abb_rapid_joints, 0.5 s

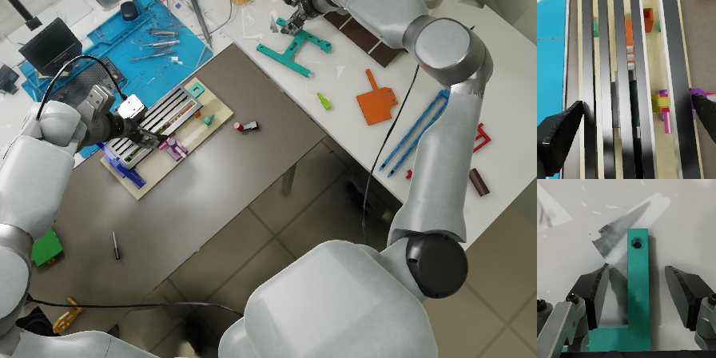R joints -138 -44 69 51 96 -30 -32, 695 -423 12, 41 18 -89, 40 -92 0, 49. L joints 121 67 -65 -77 -89 14 44, 585 50 103, 11 -48 -87, -98 -21 0, 84. Camera 98 34 1074, 22 -14 -96, -55 -84 0
T_ROB_R: MoveAbsJ [-137.8,-44.4,69.3,51.5,95.7,-30.4,-31.7], vmax, fine, tool0;
T_ROB_R: g_MoveTo 48.7;
T_ROB_L: MoveAbsJ [120.9,67.0,-65.4,-77.3,-89.3,13.6,43.8], vmax, fine, tool0;
T_ROB_L: g_MoveTo 84.1;

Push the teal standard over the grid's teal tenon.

T_ROB_R: MoveAbsJ [-137.9,-44.7,69.2,50.8,95.8,-30.7,-32.2], vmax, fine, tool0;
T_ROB_R: g_MoveTo 0.0;
T_ROB_L: g_MoveTo 43.4;
